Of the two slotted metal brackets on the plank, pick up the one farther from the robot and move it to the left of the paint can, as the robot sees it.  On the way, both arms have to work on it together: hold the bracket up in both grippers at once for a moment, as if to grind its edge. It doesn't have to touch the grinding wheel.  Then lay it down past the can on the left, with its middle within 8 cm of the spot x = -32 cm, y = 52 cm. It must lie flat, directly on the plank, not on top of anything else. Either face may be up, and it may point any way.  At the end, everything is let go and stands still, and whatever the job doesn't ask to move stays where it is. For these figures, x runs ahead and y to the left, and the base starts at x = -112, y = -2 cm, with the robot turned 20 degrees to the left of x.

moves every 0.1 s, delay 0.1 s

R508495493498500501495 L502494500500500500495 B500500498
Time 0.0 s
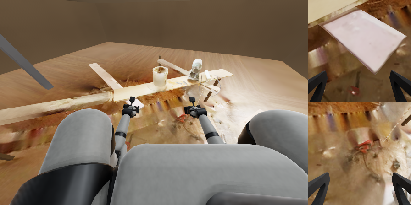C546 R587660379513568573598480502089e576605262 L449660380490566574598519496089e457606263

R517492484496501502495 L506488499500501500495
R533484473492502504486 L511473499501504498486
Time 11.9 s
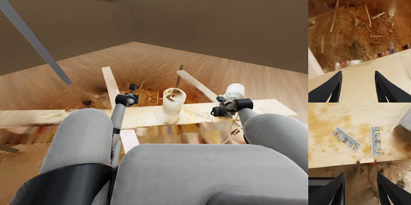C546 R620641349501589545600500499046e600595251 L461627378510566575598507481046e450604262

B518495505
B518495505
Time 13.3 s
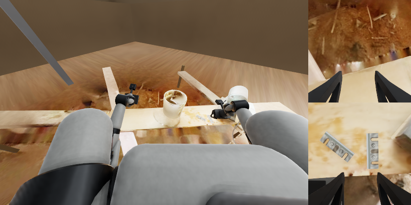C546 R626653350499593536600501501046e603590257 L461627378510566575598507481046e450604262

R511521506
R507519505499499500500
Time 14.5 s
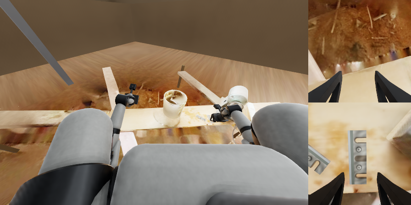C546 R632668351500595532600499502046e601588266 L461627378510566575598507481046e450604262

R496502503
R496501502
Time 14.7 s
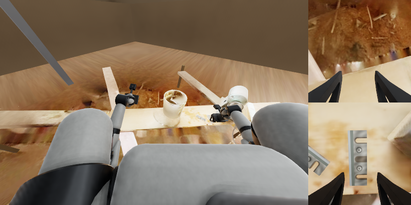C546 R632668352500595532600500502046e601588266 L461627378510566575598507481046e450604262

R496501502
R496501501
R497501501
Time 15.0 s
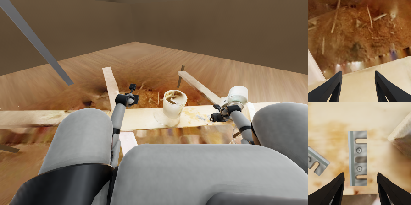C546 R632668352500595532600500502046e601588266 L461627378510566575598507481046e450604262

hold
hold
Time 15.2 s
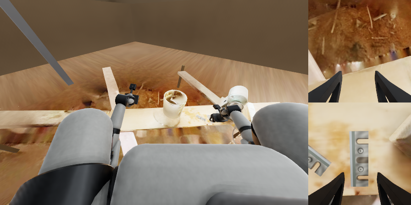C546 R631668352499595533600500502046e601588266 L461627378510566575598507481046e450604262

hold
hold
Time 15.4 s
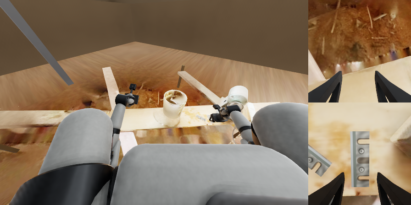C546 R631668352499595533600500503046e601588266 L461627378510566575598507481046e450604262

hold
R499502502
R499505503
R499507502
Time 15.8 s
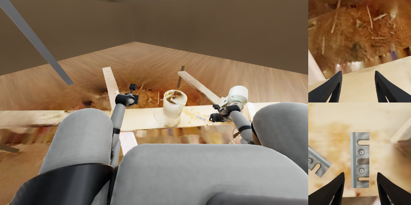C546 R631669353499594533600500503046e600588267 L461627378510566575598507481046e450604262

R500504501
R500502500
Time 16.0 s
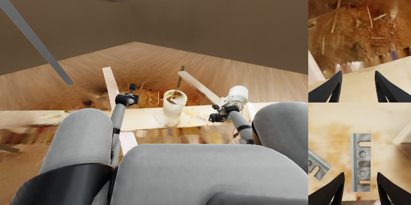C546 R631670353499595533600500503046e600588268 L461627378510566575598507481046e450604262

R501502500
R501503500
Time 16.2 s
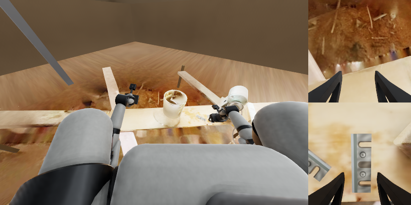C546 R631671353499594533600500503046e599588268 L461627378510566575598507481046e450604262

R500503499
R499502500
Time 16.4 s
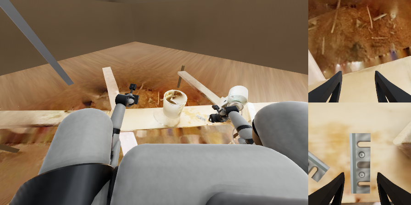C546 R631671353499595533600500503046e599588268 L461627378510566575598507481046e450604262

R500502500
R500503500
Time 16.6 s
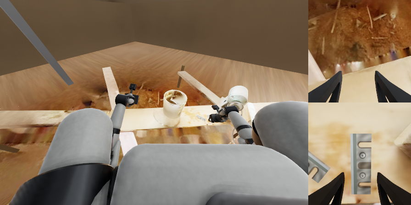C546 R631671353499594533600500503046e599588269 L461627378510566575598507481046e450604262

R500504499
R500500500
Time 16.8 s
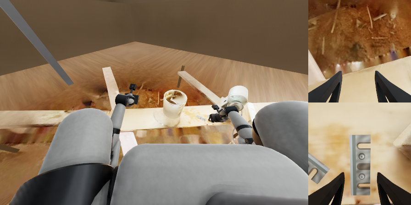C546 R631671354499594533600500503046e599587269 L461627378510566575598507481046e450604262

R500500500
hold
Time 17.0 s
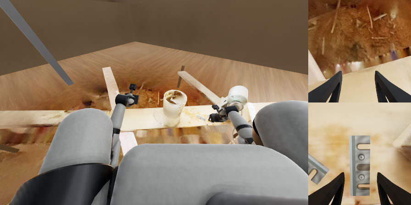C546 R631671354499594533600500503046e599587269 L461627378510566575598507481046e450604262

hold
R500501499500500500460
R500501499500500500460
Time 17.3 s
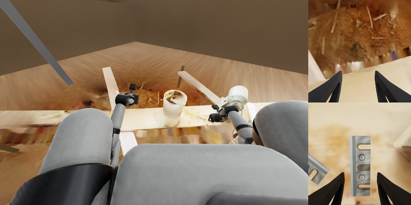C546 R631671354499594533600500503031e599587269 L461627378510566575598507481046e450604262

R500501499500500500470
R500500499500500500474
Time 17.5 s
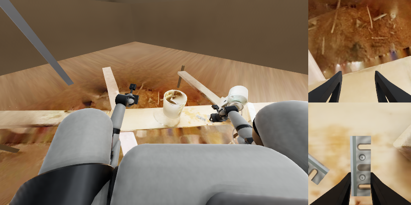C546 R631671354499594533600500503027e599587269 L461627378510566575598507481046e450604262

R500500500500500500474
R501500499500500500474
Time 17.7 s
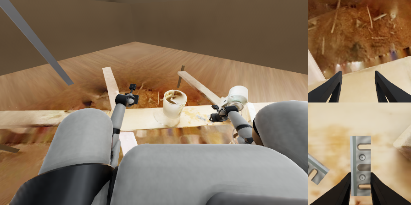C546 R631671354499594533600500503027e599587269 L461627378510566575598507481046e450604262

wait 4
R500490500 L505497500
R499480501 L511495499500500499500
R495464501503499504490 L522490497500504495500
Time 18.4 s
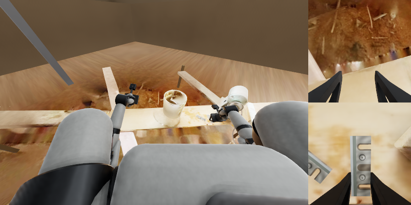C546 R629669354498594533600500504027e600587267 L462627378510566575598507481046e450604262

R493454500507497507490 L533485497501509492500
R490458499510495510490 L536484496501513489500
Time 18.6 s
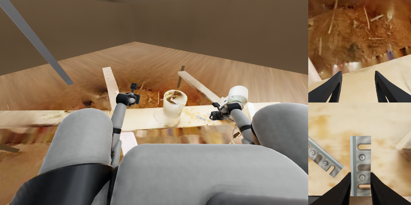C546 R627658356492592539600506507027e603587263 L468624377517565574597501476046e451604262

R485472495510494512490 L536485496500515488500
R478483493510494513490 L533484496500515488500
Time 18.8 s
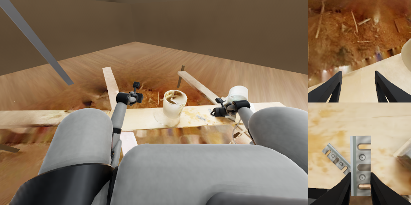C546 R624650356482587546598514512027e605588257 L477621376532562572594492466046e450603262

R475485494511494513490 L532483496501515488500
R473481498512493514490 L532482497502515487500
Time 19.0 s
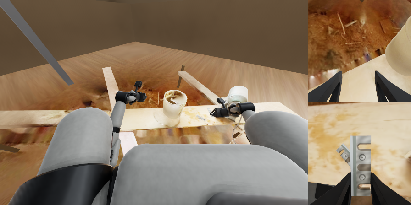C546 R618647355472581551596522517027e606589252 L484618375545559567588484456046e449603263

R474479498511493514490 L532483497502514487500
R476478498511494513490 L532483496501514487500
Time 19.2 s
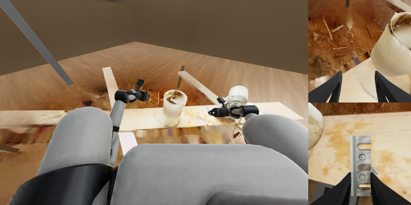C546 R613643355461573556592531525027e605591248 L491613375557552563581477446046e448602264

R476476499512494513490 L532485496500515487500
R476475499512494514490 L533485495501516488500
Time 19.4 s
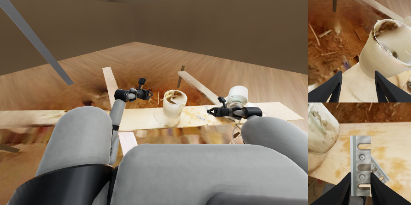C546 R608638355452564560588536532027e604592245 L497610374568546557572469438046e448601265

R476475499512494515490 L533485495501515488500
R478473500512494514490 L533485495501515487500
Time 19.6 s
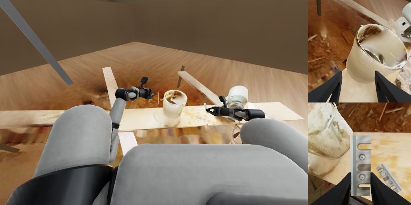C546 R603633354443554562582542539027e603594243 L504607373578540549562464430046e447600267

R478472500513494514490 L533485496501515487500
R478470500513494514490 L534484496501515487500
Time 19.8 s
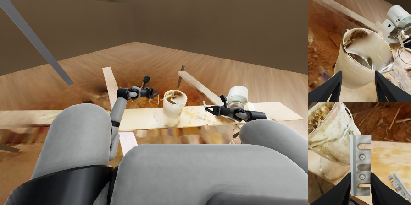C546 R598627355435542564575546547027e602596241 L510605371586532540551459424046e448598270

R479471499512494514490 L534482495501515487500
R480470500513494514490 L534482495501515486500
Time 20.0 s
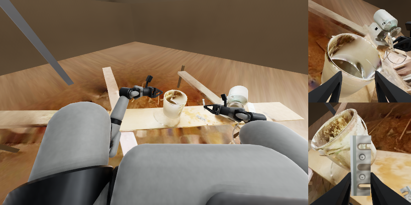C546 R594622354428530563568549554027e600597241 L517602370592524531539456419046e449597272

R481469500513494514490 L534482495501515486500
R481470499512494515490 L534483495501515487500
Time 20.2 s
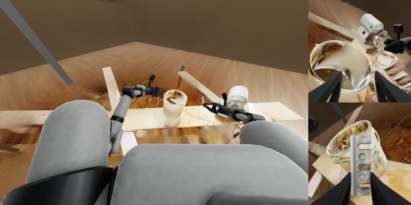C546 R589615354423516562560550562027e598599241 L524599369597514521525453416046e451596276

R482470500512494515490 L534482495501515487500
R481469500513494514490 L534481495501515486500
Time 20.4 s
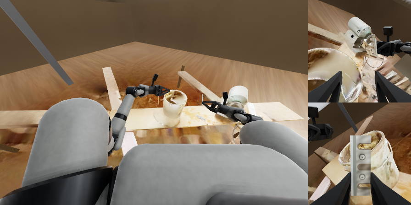C546 R585610354419503559552550569027e596600241 L530596368599506510512451413046e454595279

R480469500513494514490 L535482494501515486500
R479467501513493515490 L535483493502515487500
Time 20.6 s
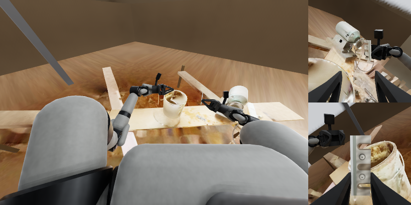C546 R581604353417490555544548576027e594602242 L537593367600495500497451413046e458593283

R479465501513493515490 L535483493502515487500
R483469501509496510490 L540481493501514488500
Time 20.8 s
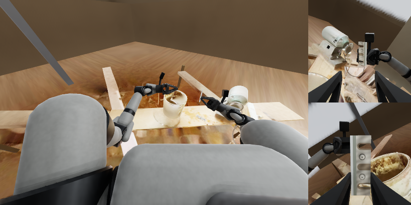C546 R577597353416477549535546582027e591603243 L544590365598486489483453413046e463591287

R485473501505498505490 L546481491501513489500
R491484501 L548481489501508493500
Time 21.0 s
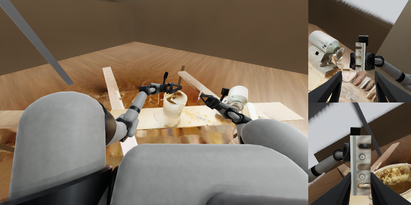C546 R574592353416472546532544584027e590604244 L552587364596478480472455415046e469588291

R498494502 L546484489501502498500
R501499502 L532492492
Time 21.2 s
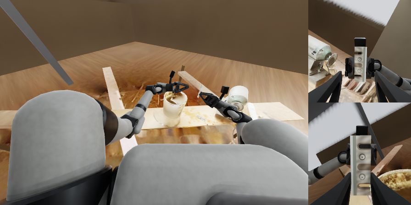C546 R573591353416471545531543585027e590604244 L560584362595476478469456416046e473587292

R501499502 L520498494
R500499501 L509502498
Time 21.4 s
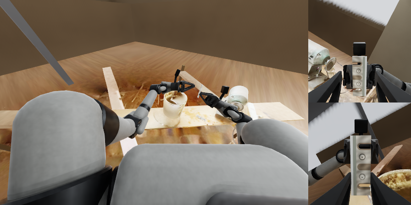C546 R573591353416471546531543585027e590604244 L566581360594476478469457415046e476587292

R500498501 L503503500
L501503500
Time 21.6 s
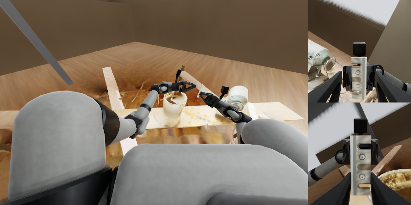C546 R573591353416471546531543585027e590604244 L567582360594476478469456415046e477587292

L501503500
L501503500
L501502499
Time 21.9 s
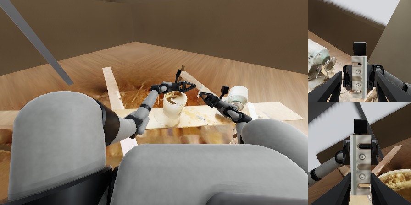C546 R573591353416471546531543584027e590604245 L567582360595476478470456415046e477587292

hold
hold
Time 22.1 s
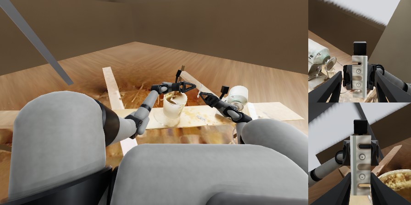C546 R573591353416471546531543584027e590604245 L567582360595476478470456416046e477587292

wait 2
L504500498
L508501496
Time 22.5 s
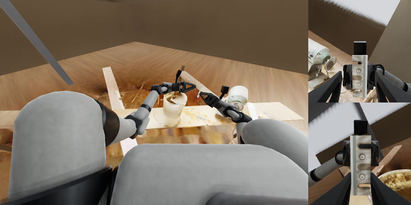C546 R573591353416471546531543584027e590604245 L567583360595477479470456415046e477588292

L512501494
L512499494
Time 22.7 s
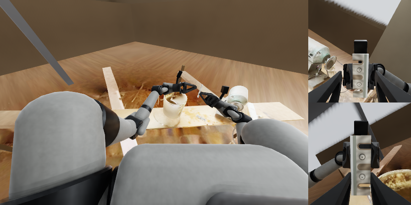C546 R573591353416471546531543584027e590604245 L569584359595477479470455416046e478588291

L511498495
L508498497
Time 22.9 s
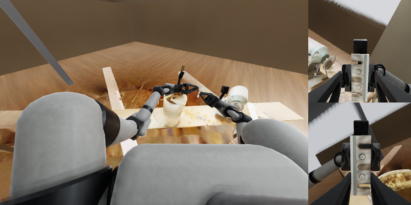C546 R573591353416471546531543584027e590604245 L572584358595477478470455416046e479588291

L507497497
L507498498
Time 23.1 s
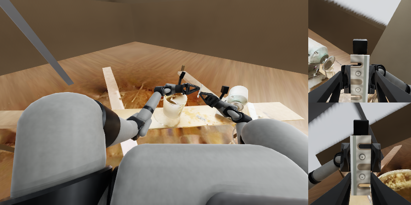C546 R573591353416471546531543584027e590604245 L573584357595477478470455416046e479589291

L507498497
L507497497
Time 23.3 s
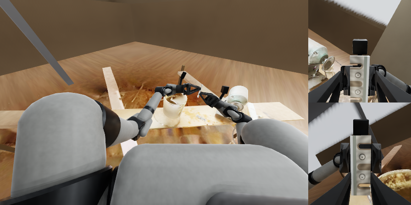C546 R573591353416471546531543584027e590604245 L574584357595477478470455416046e480589290

L505498498
L502498500501500499460
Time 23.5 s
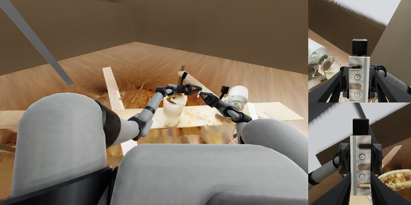C546 R573591353416471546531543584027e590604245 L575584356595477478470455416046e481589290

L501498501501500499460
L500497500501501499470
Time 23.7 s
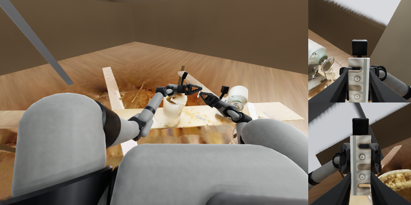C546 R573591353416471546532543584027e590604245 L576584356595477478470455416027e481589290

L500497501501500499474
L500497500500500499474
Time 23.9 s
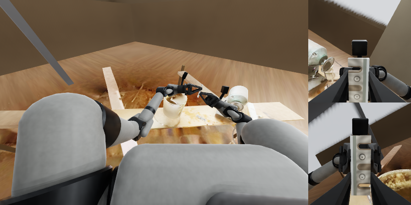C546 R573591353416471546532543584027e590604245 L576584356595477478470455416027e481589290

L500497500500500499474
L500498500
hold
L500498500
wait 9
R500501500500500500524
R500501500500500500524
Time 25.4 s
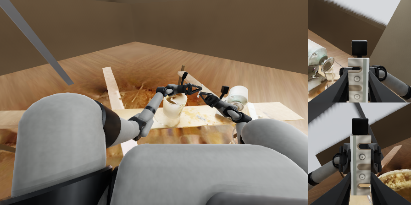C546 R573591353416471546532543584029e590604245 L576584356595477478470456416027e481589290

R500500500500500500521
hold
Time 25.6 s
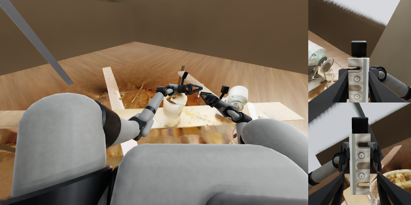C546 R573591353416471546532543584049e590604245 L576583356595476478469456416027e481589290

L499502501
hold
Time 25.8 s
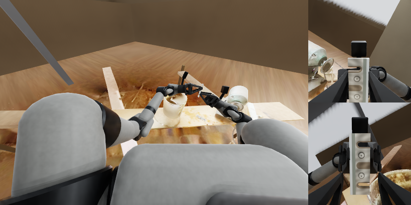C546 R573591353416471546532543584049e590604245 L576583356595476478469456416027e481589290

hold
R505500498 L489501503
R509500496 L478501506
R519499488 L459503509501499506490
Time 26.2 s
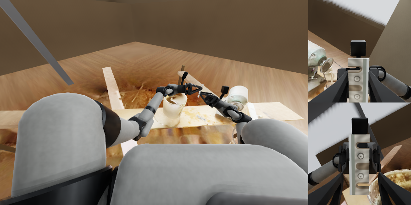C546 R574590353416470546532543585049e590604244 L573584356594476477469456416027e479589290

R527500482 L446503511501497511490
R530503475 L443502510502496515490
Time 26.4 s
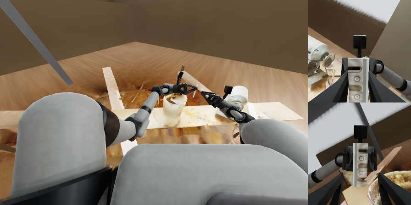C546 R580589350416470546532541585049e591603243 L563584358596483479473455415027e472589290

R527505470 L447506507502495518490
R524503468 L449508505502494520490
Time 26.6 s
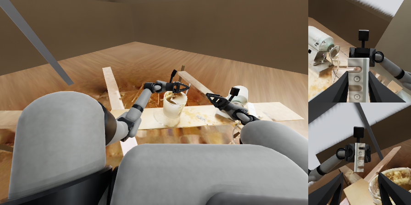C546 R586589344416470546532542585049e592603239 L552585359598495481481453414027e464588289

R519503469 L448508506503494520490
R512503477e509493478 L448510505503494520490
